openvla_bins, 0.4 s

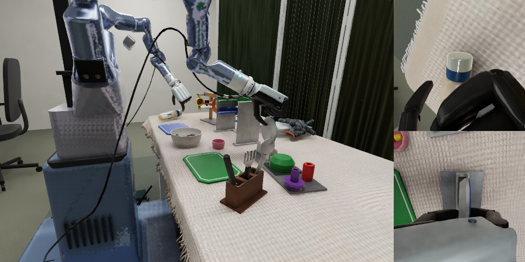R 230 -16 688, 0 96 28, 99 -4 16, 3, tips -11 83 127, -9 112 133, -16 85 83, -34 84 78, -53 89 76. L -110 -146 1274, -31 77 56, 69 58 -43, 68, tips 20 52 129, 23 138 137, 23 85 77, 39 86 69, 57 92 62. Camera 286, 0 -96 -28

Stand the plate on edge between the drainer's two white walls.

127 146 133 128 127 129 0 128 128 128 128 128 128 128 128 128 128 128 128 128 128 128 128 128 128 128 128 128 160 128 128 128 128 128 128 128 128 128 128 128 128 128 128 128
